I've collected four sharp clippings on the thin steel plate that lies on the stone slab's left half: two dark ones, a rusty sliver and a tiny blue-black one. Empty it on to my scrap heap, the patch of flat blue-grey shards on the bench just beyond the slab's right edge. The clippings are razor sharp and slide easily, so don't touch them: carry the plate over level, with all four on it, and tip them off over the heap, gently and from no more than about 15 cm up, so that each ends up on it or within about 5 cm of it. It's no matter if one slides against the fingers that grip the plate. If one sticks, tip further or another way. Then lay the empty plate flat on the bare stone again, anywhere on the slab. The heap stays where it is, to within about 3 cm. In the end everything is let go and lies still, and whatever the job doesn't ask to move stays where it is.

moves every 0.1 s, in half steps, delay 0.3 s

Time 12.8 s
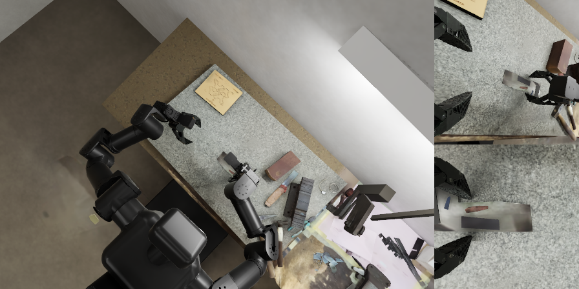C581 R528856270487598511572502569071e544784187 L479823312550582473453500412078e380783281

R499496499500500500492
R497496500500500500480
R497496497500500500484
R497498497500500500478
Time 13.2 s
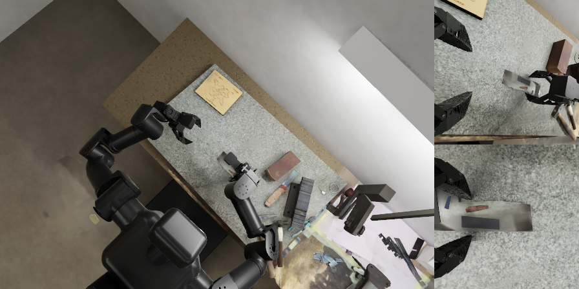C581 R528855270487599511572501569068e544784187 L479823312550582473453500412078e380783281

R496500496499498501483
R496482496499498501483
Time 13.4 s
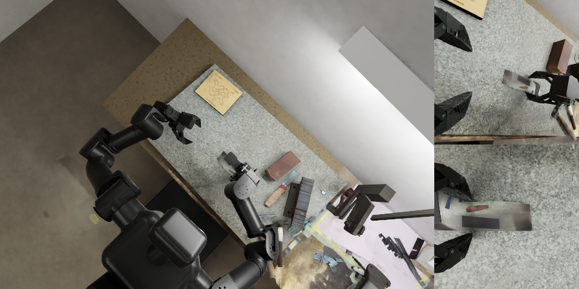C581 R528855270487598512572501569060e544783187 L479823312550582473453500412078e380783281

R497462497499500501483
R501468504
